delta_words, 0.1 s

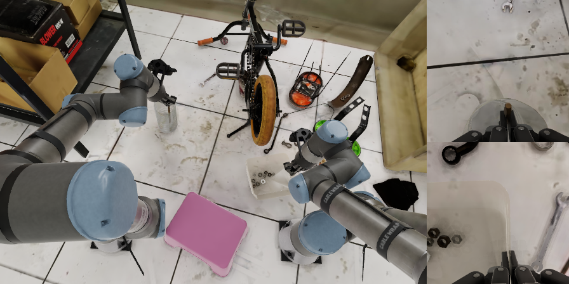R 326 940 369, -10 99 -2, 98 10 17, 5. L -164 824 609, 21 93 29, 92 -8 -38, 5. Camera 978, 2 88 47, 100 -2 0

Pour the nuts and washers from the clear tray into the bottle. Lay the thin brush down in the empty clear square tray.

R left 1 up 17 near 3 close 4 L up 15 tipaway 0 close 5
